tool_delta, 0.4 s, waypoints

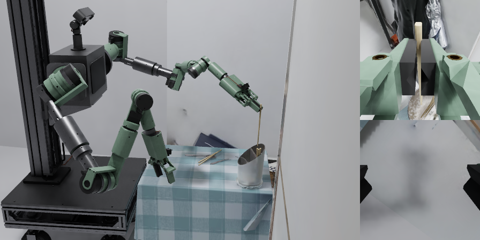R -52 725 1341, 27 96 -1, 53 -16 -83, 75. L 333 546 1648, 64 48 -60, -71 6 -70, 3. Camera 901, 0 34 94, 100 0 0

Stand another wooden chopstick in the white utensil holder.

R500500500500500500500 L405509552499500501497
